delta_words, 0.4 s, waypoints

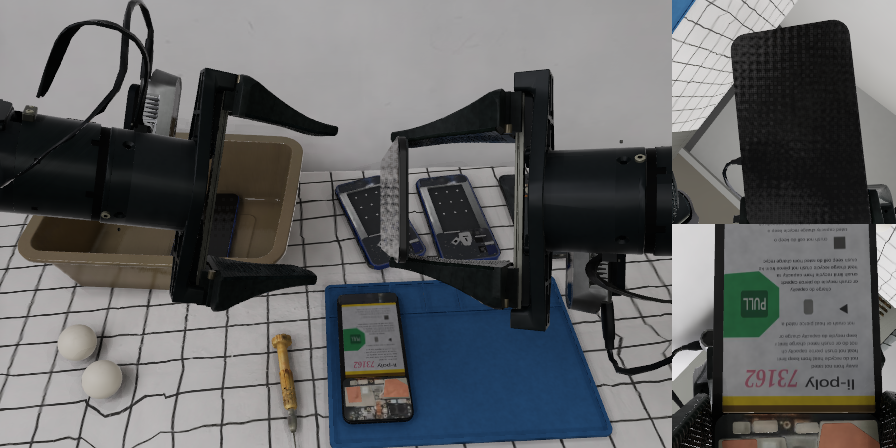R 44 250 256, -90 29 32, -3 70 -71, 69. L -27 267 276, 91 38 19, 19 -75 63, 93. Camera 554, -2 72 69, 100 2 0

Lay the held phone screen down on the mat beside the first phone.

R right 41 down 72 away 9 tipaway 12 ccw 12 tipright 27 close 41 L left 64 down 72 away 71 tipaway 18 cw 11 tipleft 34 open 1
